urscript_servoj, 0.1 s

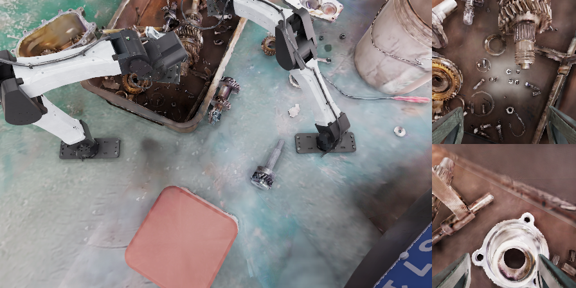R joints 39 146 129 -35 22 26, 532 -56 64, 67 5 -74, 9 -100 1, 56. L joints -67 91 79 -65 -24 -56, 193 123 172, 46 -5 -89, -13 -99 -1, 74. Camera -240 -30 894, 27 0 -96, -2 -100 -1
servoj([0.6760, 2.5548, 2.2476, -0.6135, 0.3896, 0.4521]) # right
rq_move(109) # right
servoj([-1.1638, 1.5877, 1.3868, -1.1259, -0.4117, -0.9775]) # left
rq_move(64) # left

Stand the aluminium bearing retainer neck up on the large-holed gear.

servoj([0.6600, 2.5718, 2.2592, -0.6031, 0.3730, 0.4334]) # right
rq_move(113) # right
rq_move(63) # left
